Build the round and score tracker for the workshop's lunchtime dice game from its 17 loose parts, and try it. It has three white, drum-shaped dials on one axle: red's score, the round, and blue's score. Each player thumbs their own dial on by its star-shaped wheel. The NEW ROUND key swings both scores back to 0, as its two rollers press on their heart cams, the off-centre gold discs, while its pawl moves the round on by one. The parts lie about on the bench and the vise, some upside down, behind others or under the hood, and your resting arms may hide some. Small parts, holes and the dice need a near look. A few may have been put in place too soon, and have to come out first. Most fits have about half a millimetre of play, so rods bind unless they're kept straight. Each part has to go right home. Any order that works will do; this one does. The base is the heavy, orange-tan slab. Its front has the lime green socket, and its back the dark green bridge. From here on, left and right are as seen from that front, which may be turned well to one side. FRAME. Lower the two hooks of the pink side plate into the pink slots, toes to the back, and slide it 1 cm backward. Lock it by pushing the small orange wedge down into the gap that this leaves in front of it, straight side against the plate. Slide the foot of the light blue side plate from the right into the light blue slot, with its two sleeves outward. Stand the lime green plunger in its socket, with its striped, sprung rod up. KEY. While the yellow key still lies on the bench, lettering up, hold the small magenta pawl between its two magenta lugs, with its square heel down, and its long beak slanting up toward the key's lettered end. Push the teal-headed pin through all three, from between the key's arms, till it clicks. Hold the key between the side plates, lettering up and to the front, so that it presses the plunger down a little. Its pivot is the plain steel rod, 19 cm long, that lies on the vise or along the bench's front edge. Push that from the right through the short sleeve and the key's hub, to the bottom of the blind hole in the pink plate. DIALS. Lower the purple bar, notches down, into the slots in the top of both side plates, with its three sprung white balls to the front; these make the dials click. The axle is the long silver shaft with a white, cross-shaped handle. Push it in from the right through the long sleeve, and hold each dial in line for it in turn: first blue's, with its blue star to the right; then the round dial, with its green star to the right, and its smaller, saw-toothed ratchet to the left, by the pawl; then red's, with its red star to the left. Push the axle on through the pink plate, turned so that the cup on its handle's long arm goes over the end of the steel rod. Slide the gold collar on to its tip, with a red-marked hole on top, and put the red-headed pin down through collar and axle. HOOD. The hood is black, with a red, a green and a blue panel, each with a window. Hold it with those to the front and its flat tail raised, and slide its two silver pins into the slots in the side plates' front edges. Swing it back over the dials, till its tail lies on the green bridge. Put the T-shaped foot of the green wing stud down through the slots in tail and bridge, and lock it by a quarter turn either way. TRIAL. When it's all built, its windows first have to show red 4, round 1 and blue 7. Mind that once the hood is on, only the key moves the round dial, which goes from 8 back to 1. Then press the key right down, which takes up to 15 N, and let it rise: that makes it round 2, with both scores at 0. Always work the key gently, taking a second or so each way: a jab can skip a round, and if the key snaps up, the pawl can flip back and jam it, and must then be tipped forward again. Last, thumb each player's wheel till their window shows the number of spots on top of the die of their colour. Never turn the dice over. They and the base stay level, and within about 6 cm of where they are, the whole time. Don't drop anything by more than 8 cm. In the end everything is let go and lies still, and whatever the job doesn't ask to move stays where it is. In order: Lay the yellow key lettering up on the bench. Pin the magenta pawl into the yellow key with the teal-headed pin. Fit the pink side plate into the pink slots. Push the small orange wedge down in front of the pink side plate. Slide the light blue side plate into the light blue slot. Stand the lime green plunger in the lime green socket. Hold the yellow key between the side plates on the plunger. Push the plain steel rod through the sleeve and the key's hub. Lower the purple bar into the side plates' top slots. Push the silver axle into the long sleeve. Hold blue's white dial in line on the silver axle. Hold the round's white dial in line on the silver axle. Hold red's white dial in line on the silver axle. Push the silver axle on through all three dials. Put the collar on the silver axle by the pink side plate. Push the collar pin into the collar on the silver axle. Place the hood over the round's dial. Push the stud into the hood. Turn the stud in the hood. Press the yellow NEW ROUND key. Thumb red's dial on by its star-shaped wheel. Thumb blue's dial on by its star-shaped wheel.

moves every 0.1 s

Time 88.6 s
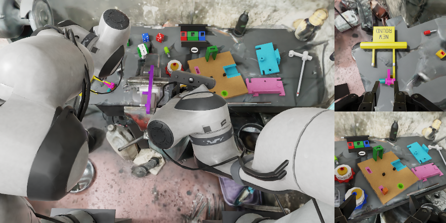C567 R532682344540565564590483461088e571563236 L439704373469594513540500592027e447575267

R531524521498517508500
R532524522498517509500
R530523522498516508500
R532524523498517508500
R534525524498518508500
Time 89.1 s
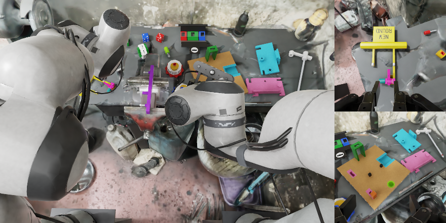C567 R545688349544572553582491444088e570563241 L439704373469594513540500592027e447575267

R531523523498516508500
R533524524498516508500
R534525524498517508500
R532524523498516507500
R534525524498517506500
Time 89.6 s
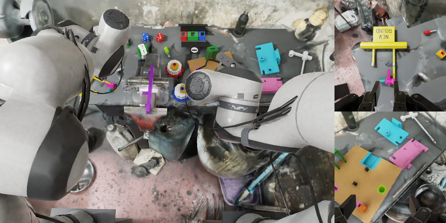C567 R558695354545579541570498429088e569565248 L439704373469594513540500592027e447575267

R535526524498517506500
R533525523498515506500
R535526524497515506500
R538526525496516506500
R536524524496514505500
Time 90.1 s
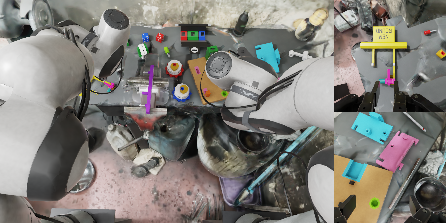C567 R571702360543586529553502415088e567567256 L439704373469594513540500592027e447575267

R537525525497514505500
R538527525497515505500
R536526523496513505500
R538526524496514505500
R539527524496514505500
